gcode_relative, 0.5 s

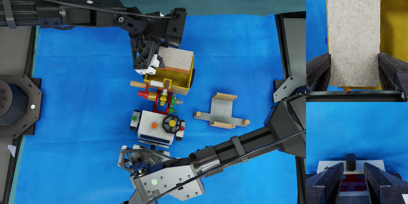R -142 19 44, 26 -4 -97, 21 98 1, 24. L 119 -17 120, -7 -53 -84, -98 20 -5, 48. Camera -136 20 657, 23 -1 -97, 1 -100 1

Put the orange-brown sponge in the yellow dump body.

T1 G91 G1 X2.8 Y-1.3 Z-8.8 A0.0 B0.0 C0.0 S23.9
T2 G91 G1 X0.8 Y0.1 Z-10.5 A0.2 B-0.1 C0.1 S6.2
